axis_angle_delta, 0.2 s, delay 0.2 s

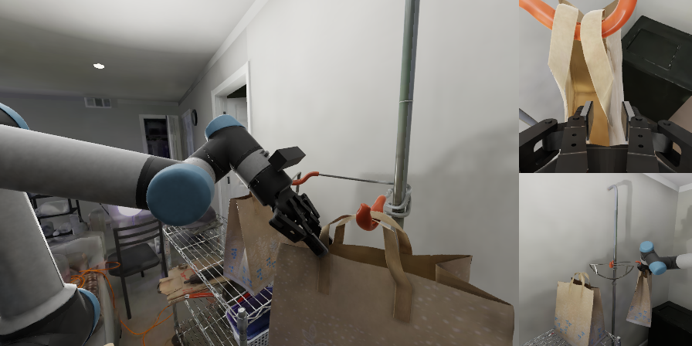R 477 -210 376, 28 -65 -70, -93 -38 -2, 28. Camera 198 -420 554, 58 80 -16, 80 -59 -3

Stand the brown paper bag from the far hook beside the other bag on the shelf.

position: 0.1 -0.2 -0.6; rotation: 0.42 0.90 0.08 0.4; gripper: 2.8
